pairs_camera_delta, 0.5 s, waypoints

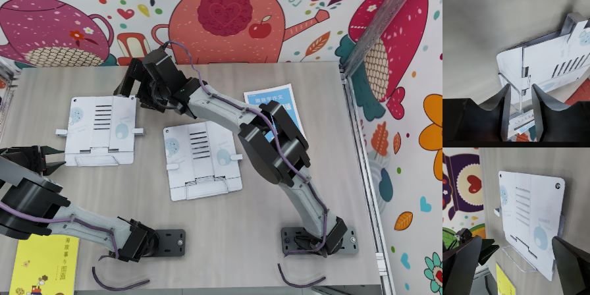R -256 -143 795, -76 -19 62, 57 24 78, 87. L -463 29 795, 12 -11 99, -3 -99 -10, 26. Camera 810, -1 -35 -94

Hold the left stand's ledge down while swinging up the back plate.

R: position x=-4 y=+3 z=+5 rotation rx=-0.4 ry=-1.1 rz=-0.2 | L: position x=+0 y=+0 z=+0 grip=+1
